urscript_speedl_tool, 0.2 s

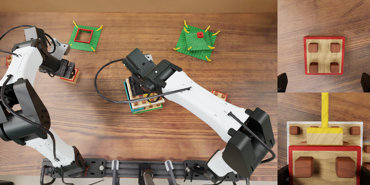R 17 684 299, -9 93 36, 97 1 22, 63. L -321 753 391, 7 97 23, 97 -2 -25, 85. Camera 837, -1 93 36, 100 1 0

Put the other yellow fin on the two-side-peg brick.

speedl(in_tool([-0.010, -0.001, 0.020, 0.00, -0.03, 0.00]), a=5) # right
rq_move(194) # right
speedl(in_tool([0.000, 0.000, 0.000, 0.00, 0.00, 0.00]), a=5) # left
rq_move(24) # left
